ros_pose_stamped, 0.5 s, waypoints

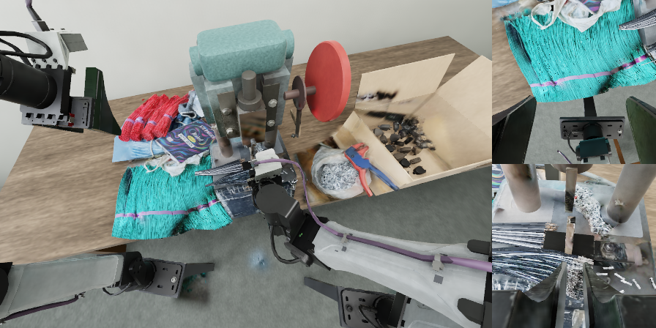R 303 19 96, 90 36 -23, 39 -92 8, 15. L 270 354 303, 47 -1 -88, -1 -100 0, 87. Camera 71 2 560, 48 11 -87, 12 -99 -6
right_pose: {position: {x: 0.3030, y: 0.0187, z: 0.0959}, orientation: {x: -0.764, y: -0.178, z: -0.613, w: 0.092}}
right_gripper: {position: 0.0151}
left_pose: {position: {x: 0.2699, y: 0.3541, z: 0.3030}, orientation: {x: 0.970, y: -0.006, z: 0.242, w: 0.004}}
left_gripper: {position: 0.0870}

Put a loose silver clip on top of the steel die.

right_pose: {position: {x: 0.3274, y: 0.0291, z: 0.1120}, orientation: {x: -0.750, y: -0.133, z: -0.640, w: 0.101}}
right_gripper: {position: 0.0128}
left_pose: {position: {x: 0.2698, y: 0.3540, z: 0.3031}, orientation: {x: 0.970, y: -0.007, z: 0.242, w: 0.004}}
